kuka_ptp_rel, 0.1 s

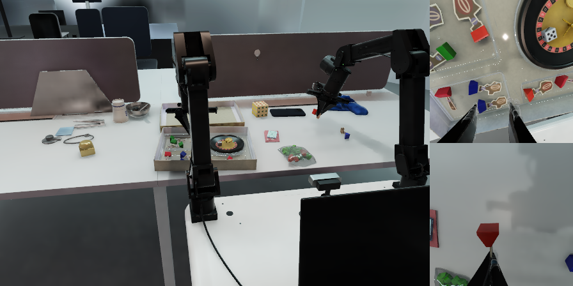R joints 9 107 89 -57 -11 19, 396 -197 88, 15 24 -96, -13 -96 -26, 1. L joints 2 97 79 -73 4 23, 301 297 96, -7 -8 -99, -35 -93 11, 34. Camera -619 366 559, 87 -13 -48, -15 -99 0

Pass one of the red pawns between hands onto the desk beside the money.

R: PTP_REL {A1 -0.99, A2 2.17, A3 2.95, A4 -2.15, A5 0.94, A6 -2.05}
R: GRIP(0.0)
L: PTP_REL {A1 1.77, A2 -0.49, A3 -0.99, A4 1.26, A5 -0.95, A6 1.16}
L: GRIP(34.1)
